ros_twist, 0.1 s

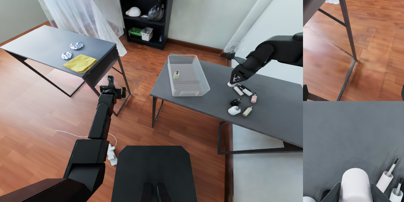R 549 -391 73, -1 -1 -100, 56 -83 0, 30. L 610 259 -72, 85 7 -52, 1 -99 -13, 99. Base. Camera 218 25 439, 50 0 -87, 0 -100 1

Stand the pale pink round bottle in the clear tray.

right_twist: {linear: {x: 0.000, y: 0.000, z: 0.000}, angular: {x: 0.00, y: 0.00, z: 0.00}}
right_gripper: {position: 0.023}
left_twist: {linear: {x: 0.000, y: 0.000, z: 0.000}, angular: {x: 0.00, y: 0.00, z: 0.00}}
left_gripper: {position: 0.099}
cmd_vel: {linear: {x: 0.000, y: 0.000}, angular: {z: 0.00}}
